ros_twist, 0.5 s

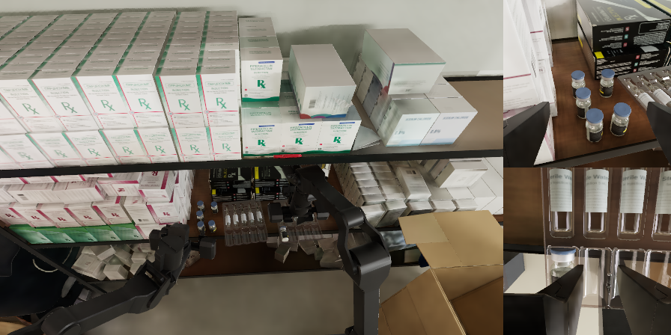R 382 -202 70, -2 5 -100, 4 -100 -5, 23. L 351 127 126, 91 -19 -38, -21 -98 -1, 69. Camera -44 -36 853, 66 -4 -75, -6 -100 0

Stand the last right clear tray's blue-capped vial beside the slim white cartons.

right_twist: {linear: {x: 0.000, y: 0.021, z: -0.003}, angular: {x: 0.00, y: 0.16, z: 0.00}}
right_gripper: {position: 0.023}
left_twist: {linear: {x: 0.000, y: 0.000, z: 0.000}, angular: {x: 0.00, y: 0.00, z: 0.00}}
left_gripper: {position: 0.068}
